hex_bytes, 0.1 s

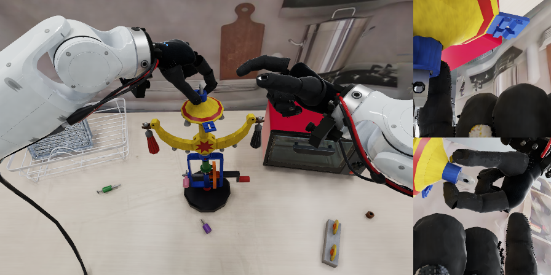R 67 217 331, -92 -34 -19, 29 -28 -91, 50, tips -22 -122 197, -13 -192 195, -4 -127 90, 6 -125 86, 10 -127 69. L -17 290 403, 42 87 -24, 51 -2 86, 18, tips -20 144 188, -17 165 179, -11 134 94, -1 132 80, 10 126 67. Camera 697, -2 72 69, 100 3 0

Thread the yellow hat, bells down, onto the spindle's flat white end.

8008008008008008006AC8008008008008008008008008008008008008008008008007FA80086B7FB8C6FFF800800800800800800800800800800800800800800800
